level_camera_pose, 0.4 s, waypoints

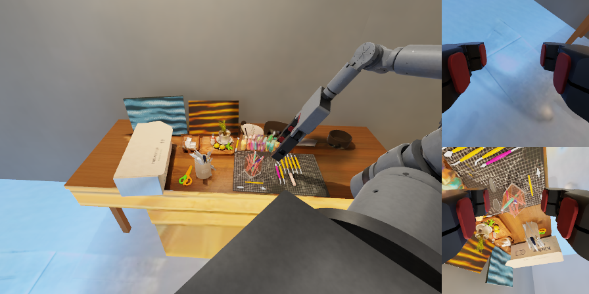R 254 588 715, -38 91 15, -39 -1 -92, 106. L -728 852 121, -50 68 53, 72 -2 70, 106. Base. Head -43 39. Camera 790, 0 63 78, 100 0 0
R564647429462591515461499408106 L318713280450568553572498570106 B500500500 E500500

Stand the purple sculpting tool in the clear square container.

done
